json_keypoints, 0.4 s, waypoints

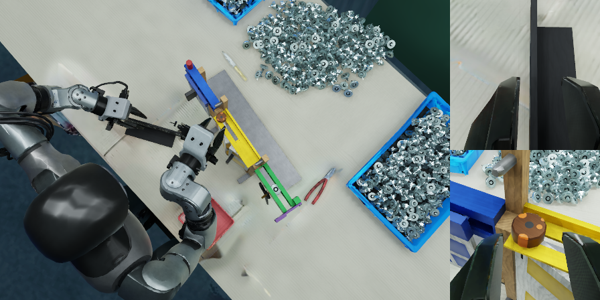R 315 17 207, 89 25 -37, 27 -96 -1, 32. L 199 188 67, 40 -68 -61, -87 -50 -1, 23. Camera 201 -133 1013, 11 12 -99, 72 -69 0
{"right": {"points": [207.4, -12.9, 251.5, 307.6, 42.2, 206.9, 321.5, -7.9, 206.5]}, "left": {"points": [151.4, 269.7, 140.5, 180.5, 176.9, 67.1, 217.7, 198.2, 67.4]}}

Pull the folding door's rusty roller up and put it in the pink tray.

{"right": {"points": [230.3, -3.1, 231.7, 331.1, 51.3, 187.3, 344.7, 0.4, 187.1]}, "left": {"points": [151.3, 269.7, 140.4, 180.0, 176.7, 66.9, 218.0, 198.4, 67.3]}}
